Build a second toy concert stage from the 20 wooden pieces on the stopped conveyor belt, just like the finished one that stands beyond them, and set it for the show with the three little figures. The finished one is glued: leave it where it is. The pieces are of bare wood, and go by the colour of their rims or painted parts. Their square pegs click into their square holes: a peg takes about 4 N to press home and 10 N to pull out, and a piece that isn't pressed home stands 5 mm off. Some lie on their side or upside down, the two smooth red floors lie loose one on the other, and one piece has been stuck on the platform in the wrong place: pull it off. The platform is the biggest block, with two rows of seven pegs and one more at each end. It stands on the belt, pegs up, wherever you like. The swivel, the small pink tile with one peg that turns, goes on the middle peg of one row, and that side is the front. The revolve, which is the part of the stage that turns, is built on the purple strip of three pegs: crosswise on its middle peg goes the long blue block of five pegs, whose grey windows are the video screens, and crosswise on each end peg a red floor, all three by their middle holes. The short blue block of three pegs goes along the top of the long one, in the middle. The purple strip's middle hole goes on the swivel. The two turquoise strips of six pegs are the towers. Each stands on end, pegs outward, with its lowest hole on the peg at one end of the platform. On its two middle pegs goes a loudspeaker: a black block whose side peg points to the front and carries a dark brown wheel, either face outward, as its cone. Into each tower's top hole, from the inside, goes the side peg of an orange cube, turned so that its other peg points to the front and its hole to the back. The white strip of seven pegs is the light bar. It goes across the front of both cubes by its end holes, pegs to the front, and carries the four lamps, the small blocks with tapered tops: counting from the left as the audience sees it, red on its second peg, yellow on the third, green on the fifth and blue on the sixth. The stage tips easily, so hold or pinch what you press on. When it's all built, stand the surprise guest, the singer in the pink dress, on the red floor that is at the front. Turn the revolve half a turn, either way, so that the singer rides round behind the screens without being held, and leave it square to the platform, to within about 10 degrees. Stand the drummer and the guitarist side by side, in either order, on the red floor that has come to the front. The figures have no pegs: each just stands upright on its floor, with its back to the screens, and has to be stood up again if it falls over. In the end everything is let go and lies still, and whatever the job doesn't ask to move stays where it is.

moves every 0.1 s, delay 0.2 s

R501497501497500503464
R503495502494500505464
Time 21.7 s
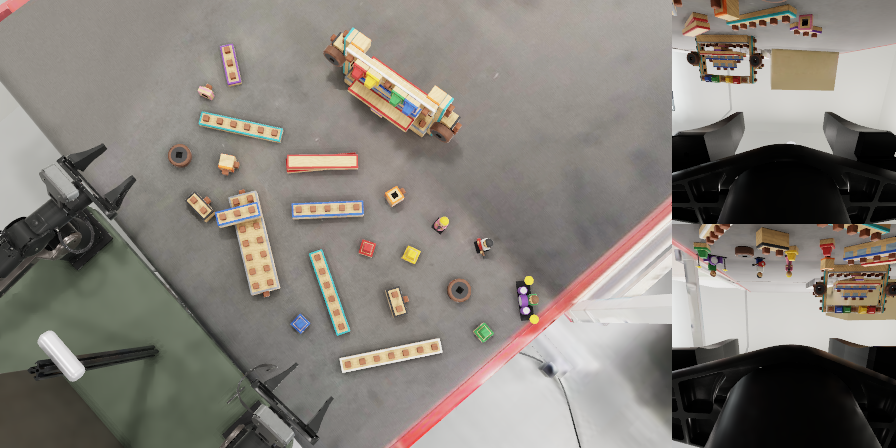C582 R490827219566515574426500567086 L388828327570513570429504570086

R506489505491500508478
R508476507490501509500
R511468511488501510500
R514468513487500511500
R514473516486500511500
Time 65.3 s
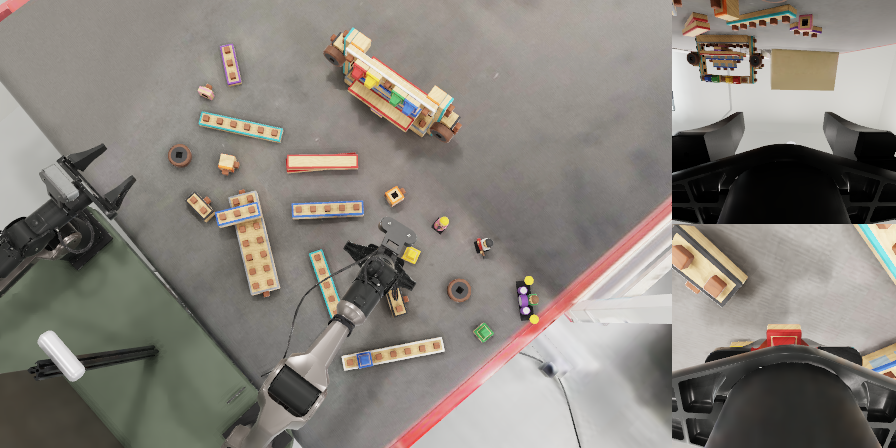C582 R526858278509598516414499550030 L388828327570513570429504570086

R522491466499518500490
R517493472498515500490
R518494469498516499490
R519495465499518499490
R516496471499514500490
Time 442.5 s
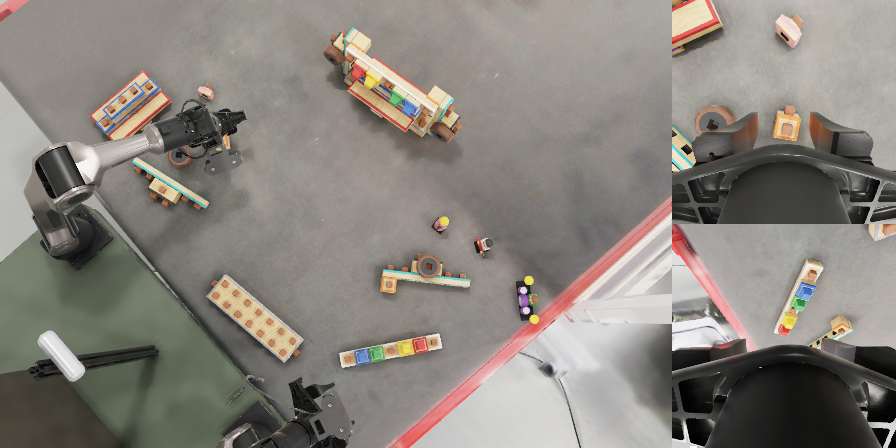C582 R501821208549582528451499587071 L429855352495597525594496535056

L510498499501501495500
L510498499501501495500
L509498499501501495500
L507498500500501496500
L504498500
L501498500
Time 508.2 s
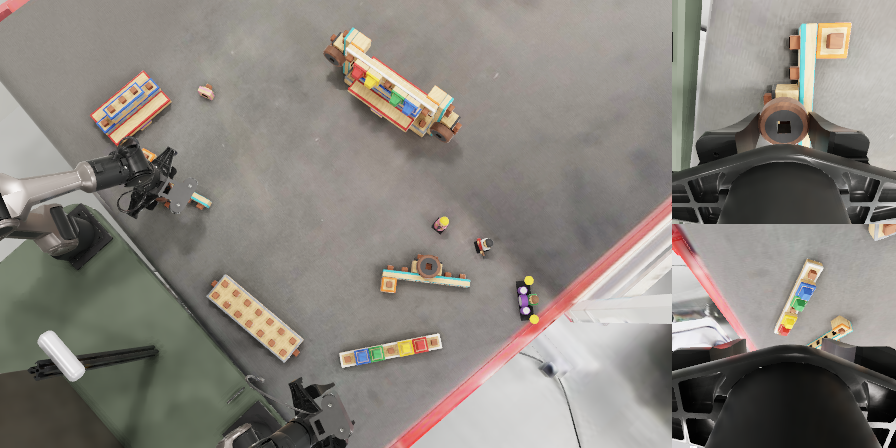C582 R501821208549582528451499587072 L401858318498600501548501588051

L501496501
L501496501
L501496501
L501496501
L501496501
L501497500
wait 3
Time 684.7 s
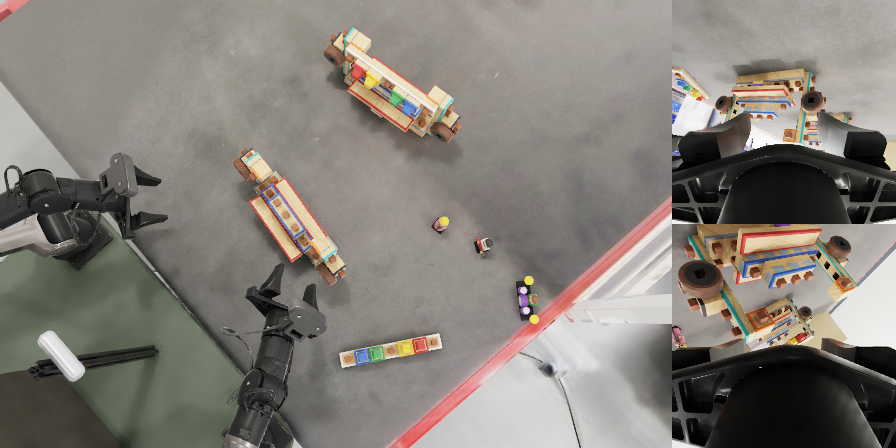C582 R482815267516553583429448547071 L409823307569572510470516594072

R529526489489512504500 L473524502490491518500
R529525491490512504500 L475523501490491518500
R530526490490513504500 L474522502490490518500
R532528488490514503500 L473521503489489518500
R529525489491513503500 L474520502490489516500
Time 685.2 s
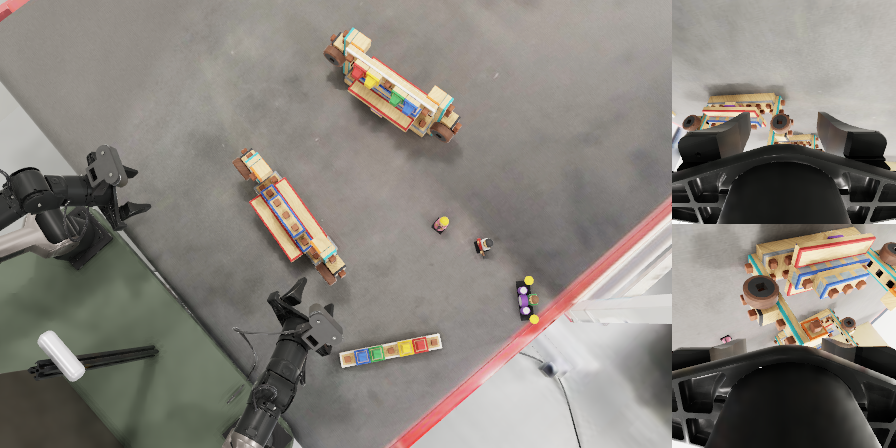C582 R491824260526566570437457564071 L398826312554582519454510588072

R530526487491513502500 L477514506491488512500
R530529485490513502500 L480508510493486509500
R528527486491512502500 L484507510493487507500
R526528486491512503500 L485503515495485505500
R526529485491511502500 L485499520497483503500
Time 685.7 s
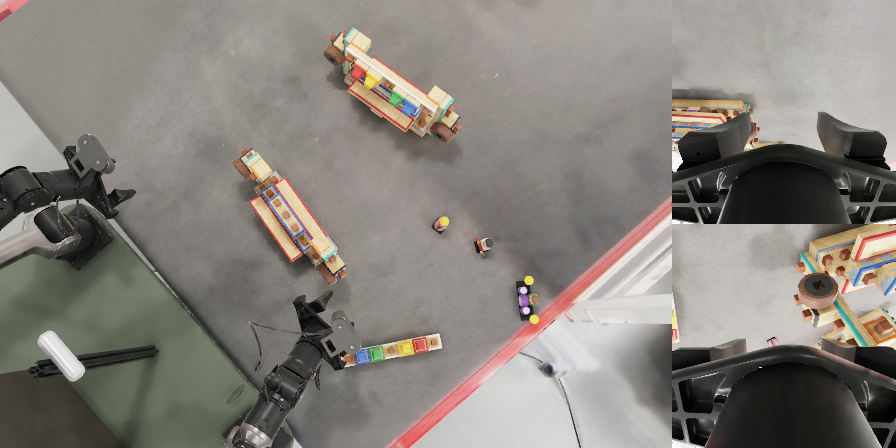C582 R503832252537575555449468579071 L389825319544584531437504577072

R518523490494508502500 L485498524498483502500
R510517496496505503500 L487500523498485502500
R504511501498502503500 L490502520497487502500
R502509502499501503500 L497505511495492502500
R502508503 L500507510494495503500
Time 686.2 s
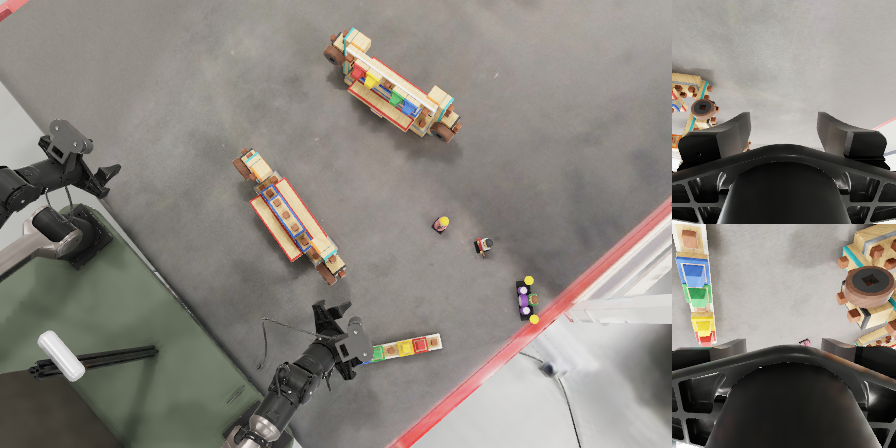C582 R508837247542578545456474586071 L381820329537579549420500560072

R502508503 L502509510494496503500
R501506503 L503510511495496503500
R501502503 L504511511494497503500
R501500503 L504512510493497503500
R501498503 L504513509492497503500
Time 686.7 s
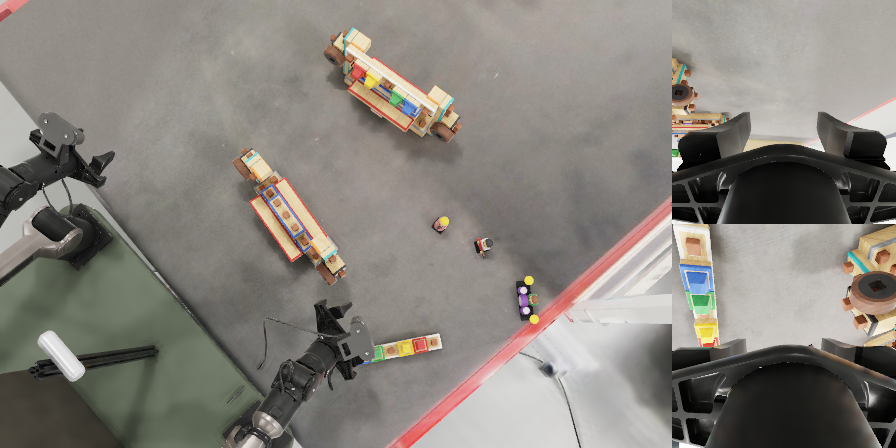C582 R509839247541580543458475587071 L379817334535575556416498555072

R501498502 L505513509493498503500
L505514510493498503500
L506514507492498503500
L506515504491499503500
L506516502491500503500
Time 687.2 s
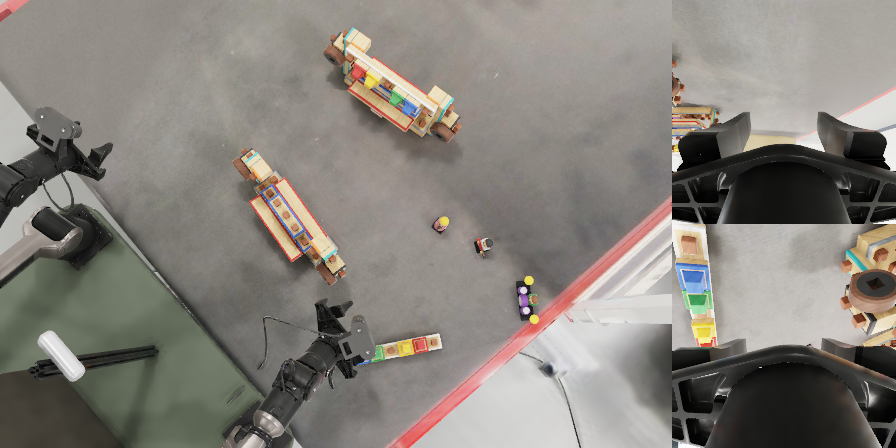C582 R509839248541580544457474587071 L379816337533574559414497551072

L507516502491501503500
L507516501491501503500
L508517501490501503500
L506515500491501503500
L504511499494500502500
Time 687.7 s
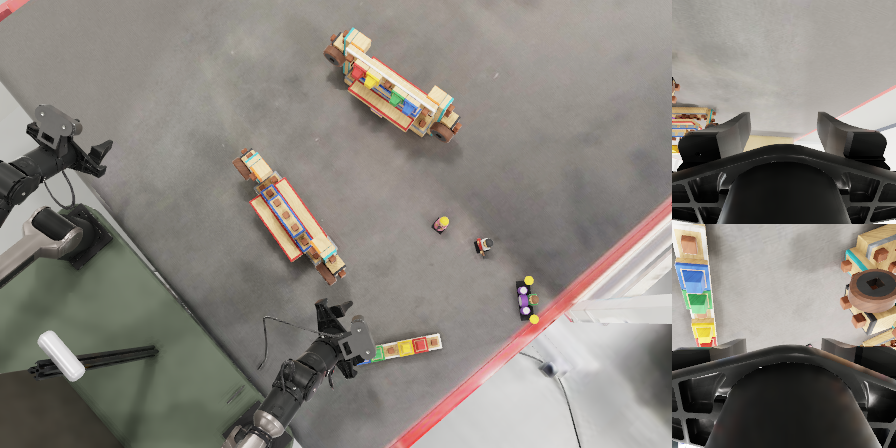C582 R509839248541580544457474587071 L379817338531575558414497551072

L502506498496500501500
L500504498
L500503498
hold
hold
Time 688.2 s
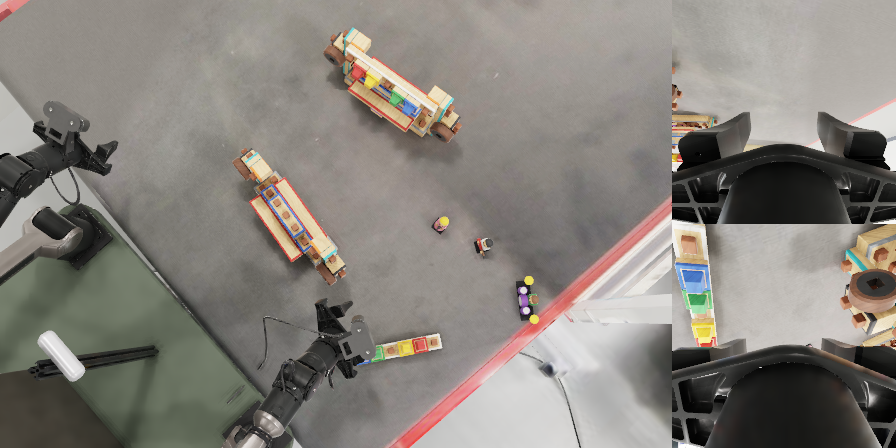C582 R509839248541580544457474587071 L380819338530579554414499551072

hold
R507502495497503499478
R515504491495505499478
R524511483491509499488
R529518476488511499500
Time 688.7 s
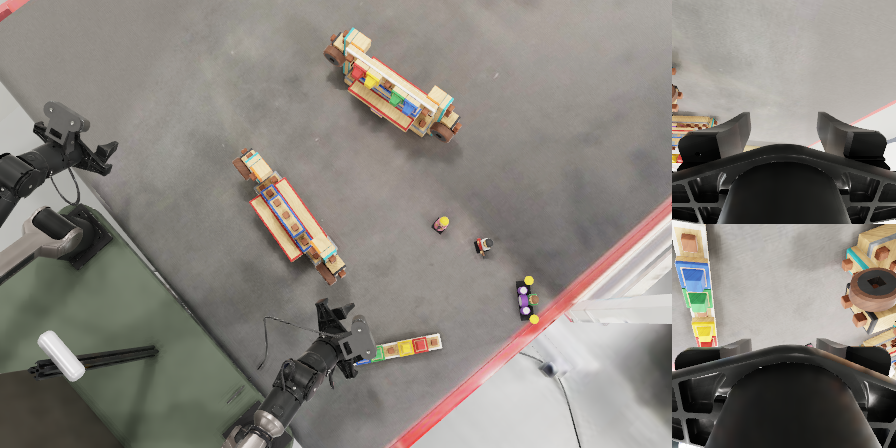C582 R511839247542580543459475588051 L380819338530579553414499551072

R522517478489510499500
R520521477489509499500
R520525475489510500500
R521529472488510500500
R518534472488509501500
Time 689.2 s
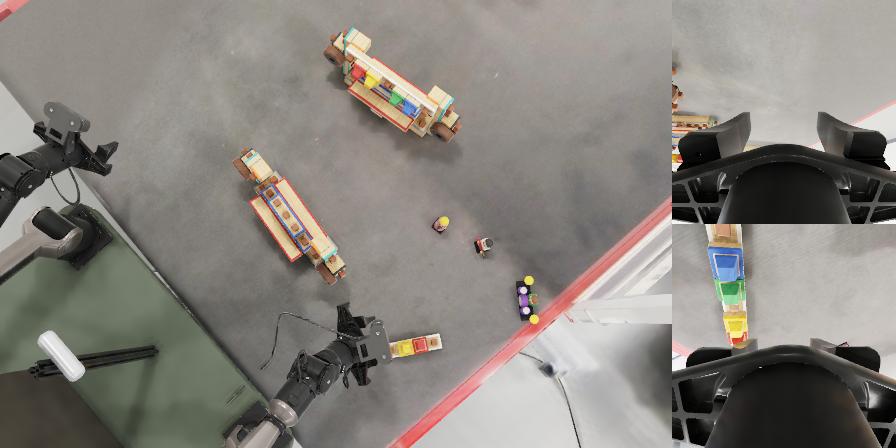C582 R521846240548583527470486594050 L380819338530579553414499551072

R514536474489508501500
R511535476490507501500
R507524480492505500500
R505521485494503500500
R504519487495502500500
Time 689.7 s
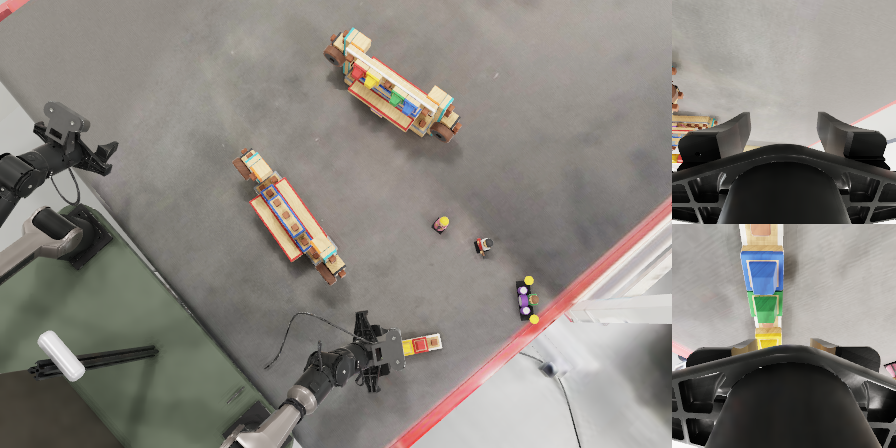C582 R527858234549586514479496598050 L380819338530579553414499551072

R504520488495503500500
R503515487495503499500
R502512487495503499500
R502510486495503499500
R503510485494503499500
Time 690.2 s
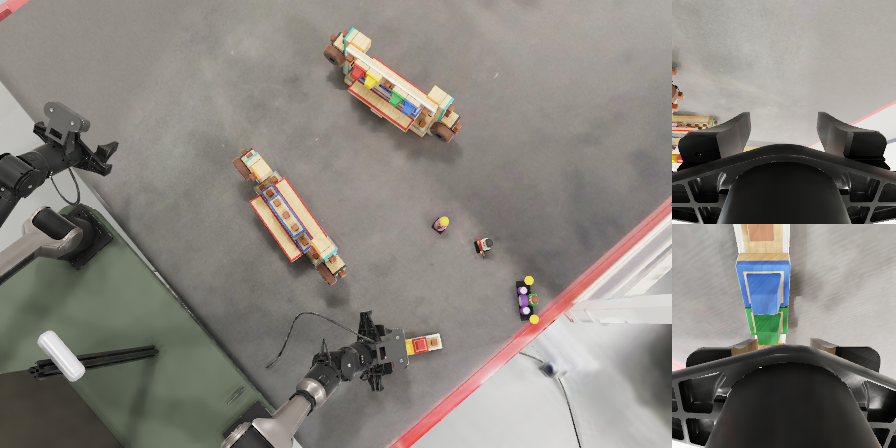C582 R529865235548586515479495598050 L380819338530579553414499551072

R503508485494503499500
R502509484494503499500
R502511484495504499500
R501511484495504500500
R500511484494504500500
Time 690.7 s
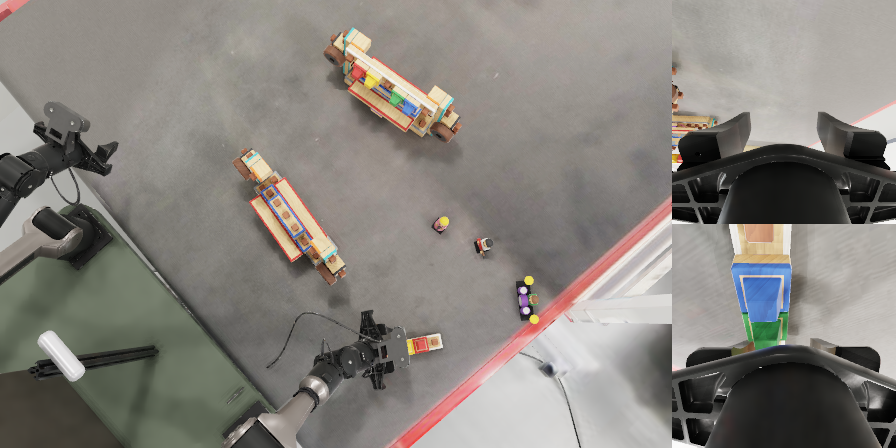C582 R530866235550585515478496597050 L380819338530579553414499551072

R498511483494503501500
R497511483494504501500
R497511483493504501500
R497511483493504501500
R497511483493504501500
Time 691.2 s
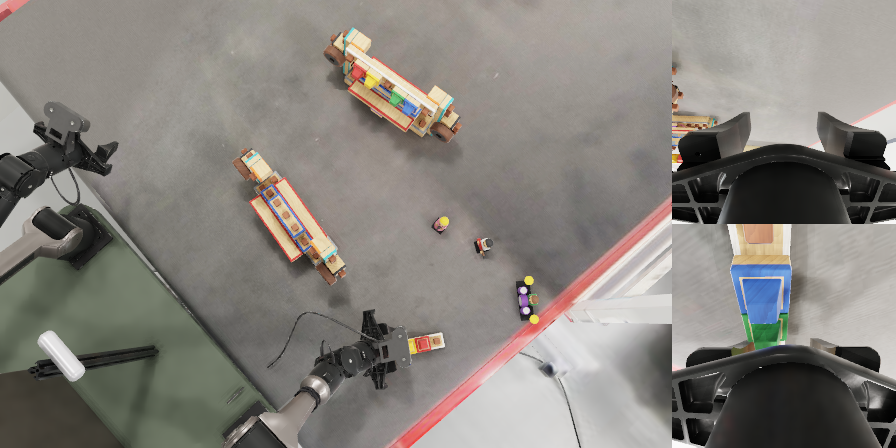C582 R531866236550585516478495597050 L380819338530579553414499551072

R497511483493504501500
R497511483493504501500
R498499491497502501500
R500488500500500500500
R500484499
R500479498
R501476493498502498500
R501475490497502497500
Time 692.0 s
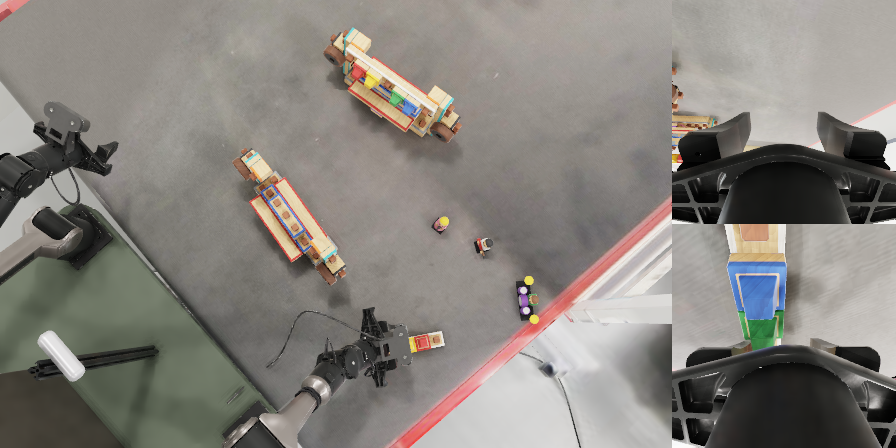C582 R530865238548586519476492597050 L380819338530579553414499551072

R500482489497503498500
R500489488496503498500
R500493489496503499500
R500493489496503499500
R500494490496502499500
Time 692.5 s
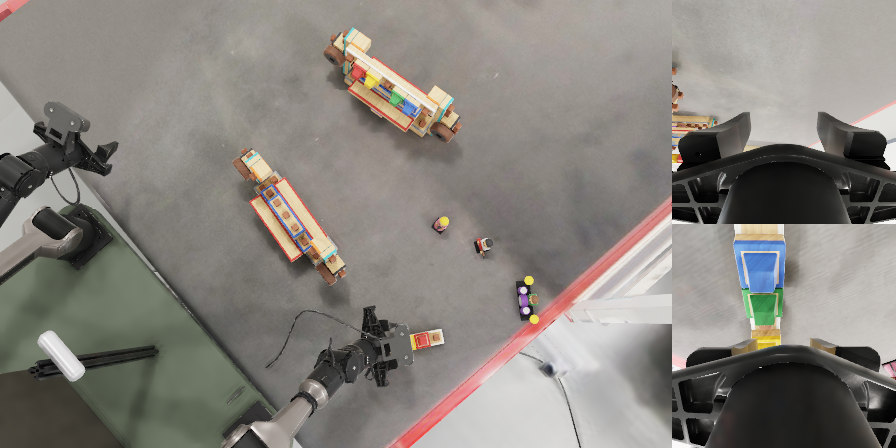C582 R531860238548585520476491597050 L380819338530579553414499551072

R499494489497502499500
R499495492497502499500
R499498494
R499501496
hold
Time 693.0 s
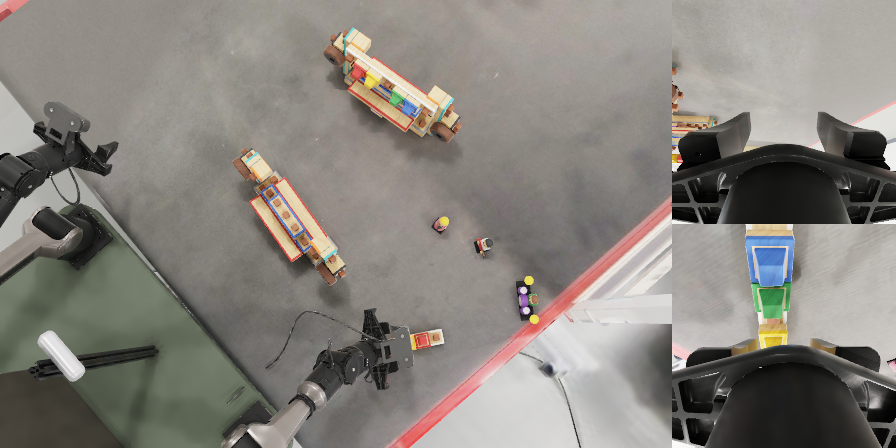C582 R531858236550585516478494597050 L380819338530579553414499551072

hold
hold
R500505498497501500500
R500510495494503501500
R500514496494502501500
R500518497496501501500
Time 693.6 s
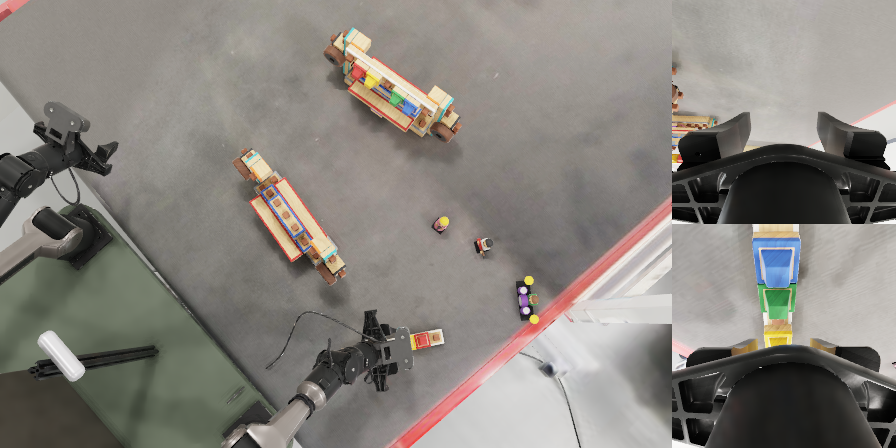C582 R531858235550586513480496598050 L380819338530579553414499551072

R501518499
R500519499
R499516500
R498515500
R499514499
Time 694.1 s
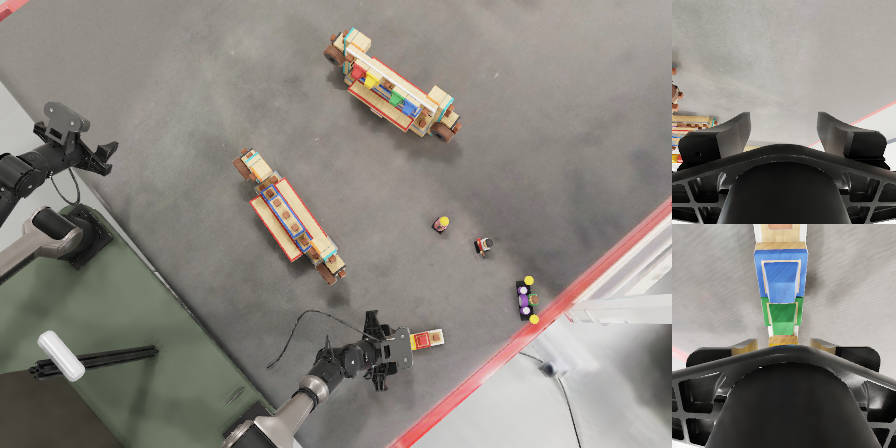C582 R531863234550586511482499598050 L380819338530579553414499551072

R498515498
R498515498
R498515497497500501500
R499513497497500501500
R499510496497500501500
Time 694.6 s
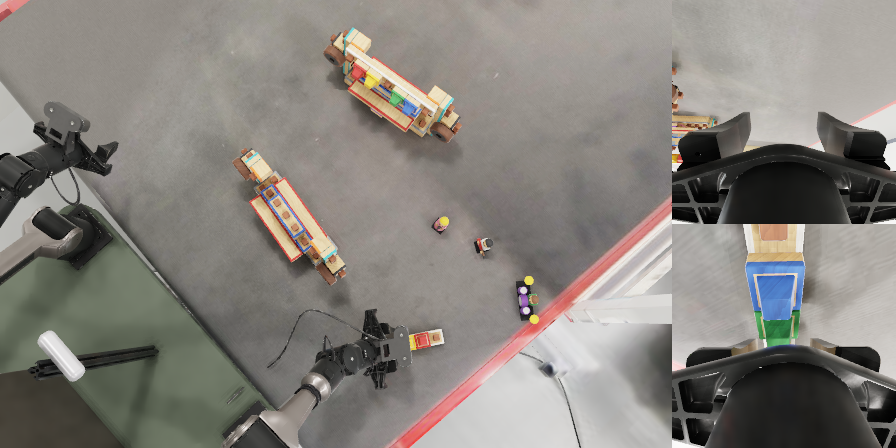C582 R531867235550586512481497598050 L380819338530579553414499551072

R498508496
R498507496
R498507496
R498507496
R499505497
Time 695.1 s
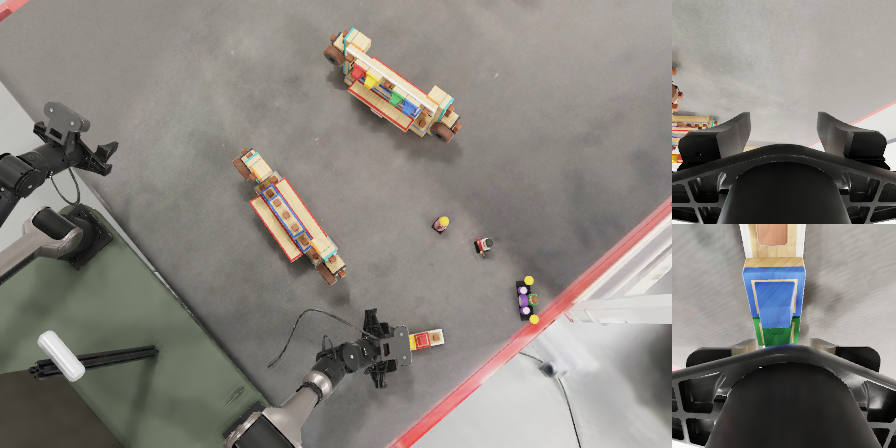C582 R531868235550586511481498598050 L380819338530579553414499551072

R499503498
R500501498
hold
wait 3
R500500499500500500468
R500500499500500500468
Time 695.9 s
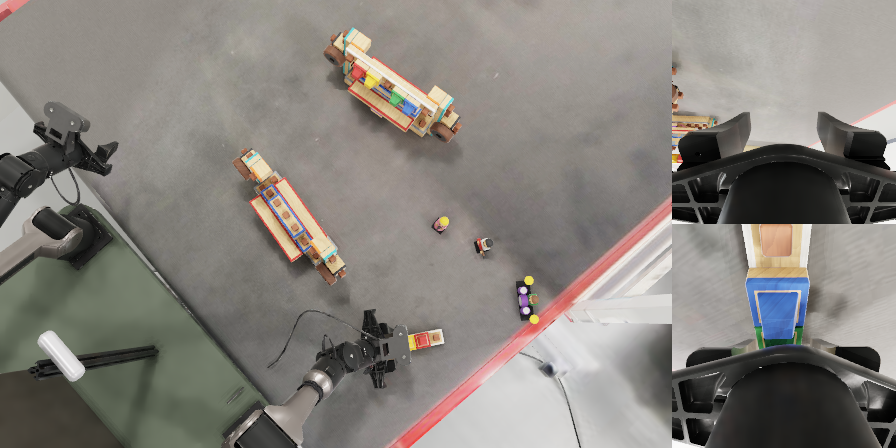C582 R531869235549586511480499598050 L380819338530579553414499551072

R500500499500500500482
R500500500500500500487
R500500500500500500487
R500500500500500500487
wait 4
R500494501
R500488501
R500476506502498499490
